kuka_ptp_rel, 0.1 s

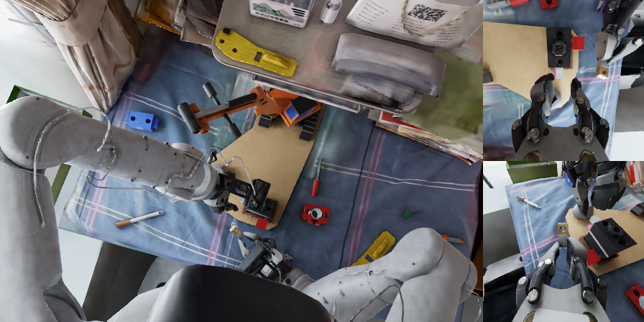R joints -11 -72 -73 -108 6 40 -61, 211 2 74, 44 84 -33, 89 -45 3, 13. L joints -16 -67 52 -107 18 -6 -11, 297 44 101, -3 -46 -89, -100 6 0, 29. Camera 218 8 1192, 16 4 -99, 27 -96 0

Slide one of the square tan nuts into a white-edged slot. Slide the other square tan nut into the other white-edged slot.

R: PTP_REL {A1 5.89, A2 -0.58, A3 -2.65, A4 -4.43, A5 0.01, A6 -0.33, A7 3.02}
R: GRIP(0.0)
L: PTP_REL {A1 -0.37, A2 3.08, A3 0.53, A4 -3.91, A5 1.47, A6 2.00, A7 2.65}
L: GRIP(30.4)
